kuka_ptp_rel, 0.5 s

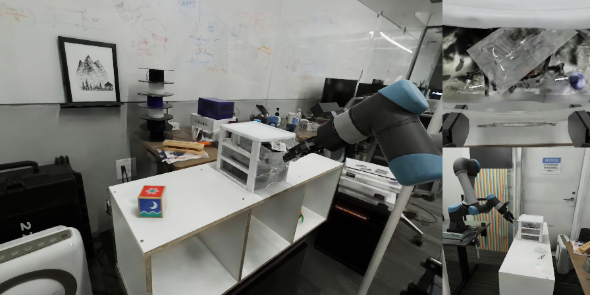R joints -200 -74 137 -198 -76 -13, 566 -1 437, 72 -1 -69, -2 -100 0, 67. Camera 250 544 654, 72 -60 -34, -61 -78 8

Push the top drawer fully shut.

PTP_REL {A1 1.25, A2 2.30, A3 -4.34, A4 1.84, A5 -0.87, A6 0.90}
GRIP(66.9)
